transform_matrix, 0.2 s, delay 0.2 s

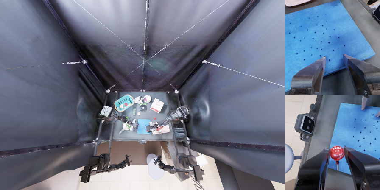R -202 -57 88, -30 59 -75, 95 24 -19, 22. L -149 63 32, -28 -77 -57, -94 35 -1, 32. Camera -252 44 1246, 44 -3 -90, 0 -100 3
right matrix: -0.065 0.953 -0.296 -0.202 0.770 0.237 0.593 -0.057 0.635 -0.189 -0.749 0.088; gripper: 0.022
left matrix: -0.207 -0.936 -0.284 -0.149 -0.529 0.351 -0.773 0.063 0.823 -0.010 -0.568 0.032; gripper: 0.032

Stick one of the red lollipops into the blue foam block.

right matrix: -0.051 0.941 -0.334 -0.187 0.506 0.313 0.804 -0.030 0.861 -0.128 -0.492 0.111; gripper: 0.007
left matrix: -0.207 -0.939 -0.276 -0.147 -0.547 0.345 -0.763 0.064 0.811 -0.006 -0.585 0.028; gripper: 0.031
